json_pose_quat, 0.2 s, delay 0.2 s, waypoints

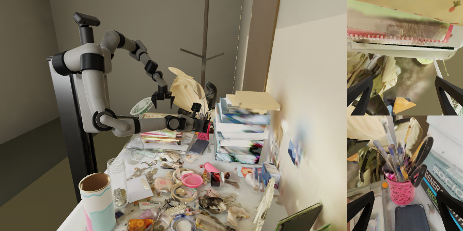R 531 55 120, 40 86 -33, 91 -42 0, 85. L 314 179 172, 1 0 -100, -100 0 -1, 89. Camera 485 -963 539, -9 94 -34, 100 10 0
{"right": {"position": [0.531, 0.055, 0.120], "rotation": [0.312, -0.688, -0.440, -0.487], "gripper": 0.085}, "left": {"position": [0.314, 0.179, 0.172], "rotation": [0.005, -0.706, 0.708, -0.005], "gripper": 0.089}}

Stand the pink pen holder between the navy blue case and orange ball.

{"right": {"position": [0.531, 0.030, 0.133], "rotation": [0.307, -0.696, -0.434, -0.483]}}
